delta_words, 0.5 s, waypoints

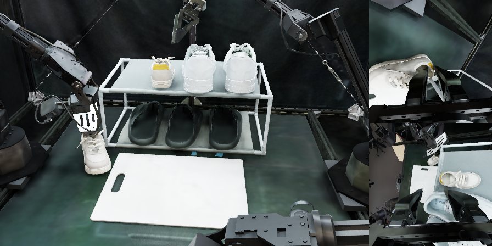R -22 252 928, -49 80 -34, -13 32 94, 60. L -277 527 912, -12 90 41, -27 -43 86, 15. Camera 582, 0 48 88, 100 -1 0

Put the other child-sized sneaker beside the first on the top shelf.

R right 0 open 1 L left 1 up 7 tipaway 0 close 15
